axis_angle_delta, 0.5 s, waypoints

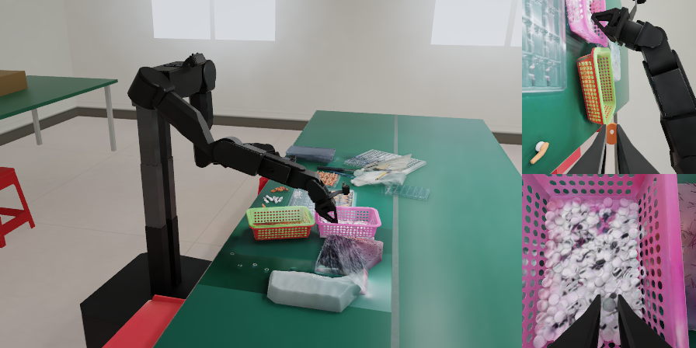R 685 -124 49, 50 12 -86, 24 -97 1, 17. L 415 37 134, 55 -81 -22, 1 -26 97, 10. Camera 989 -1731 815, -32 88 -34, 94 34 0

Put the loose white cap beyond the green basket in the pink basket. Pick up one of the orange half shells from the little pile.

right position: 0.1 0.0 0.1; gripper: 3.0
left position: 0.0 0.0 0.0; rotation: -0.12 -0.98 0.17 0.1; gripper: 0.5
